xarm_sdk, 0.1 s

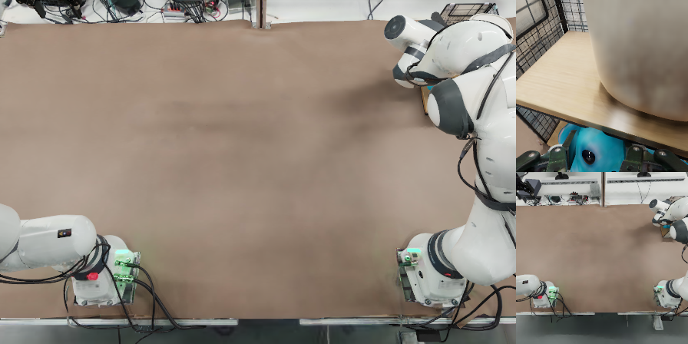R 706 -107 122, 24 -72 -65, -96 -29 -3, 49. Camera -92 544 1048, 35 1 -94, -1 -100 -1
arm.set_servo_cartesian([706.2, -107.3, 122.3, -177.3, -49.5, -75.2])
arm.set_gripper_position(462)

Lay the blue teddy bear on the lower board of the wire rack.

arm.set_servo_cartesian([702.3, -107.2, 117.6, -177.6, -48.5, -74.5])
arm.set_gripper_position(736)
